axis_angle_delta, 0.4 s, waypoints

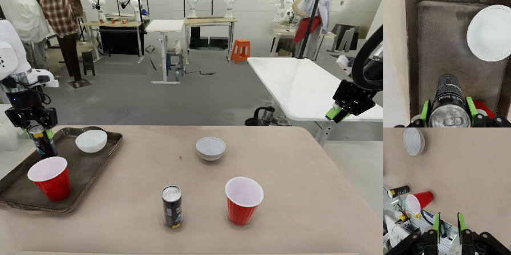R 454 -447 251, -9 53 -84, 14 -83 -54, 30. L 491 455 149, 0 1 -100, 0 -100 -1, 53. Camera -90 -35 569, 83 0 -55, 0 -100 1

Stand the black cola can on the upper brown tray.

right position: 0.0 0.0 0.0; rotation: -0.70 0.54 0.47 0.8; gripper: 3.0
left position: 0.2 0.6 -0.6; rotation: -0.48 -0.45 -0.75 0.5; gripper: 1.3
